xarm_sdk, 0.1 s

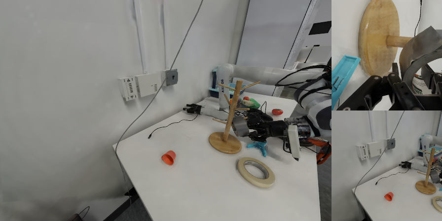R 624 -166 78, 84 37 -40, 36 19 92, 39. Camera 519 411 454, 71 -54 -45, -63 -77 -6
arm.set_servo_cartesian([624.4, -166.1, 78.4, 113.7, 1.5, 114.4])
arm.set_gripper_position(380)

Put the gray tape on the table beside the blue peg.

arm.set_servo_cartesian([625.0, -165.9, 75.7, 113.3, 1.5, 115.0])
arm.set_gripper_position(376)
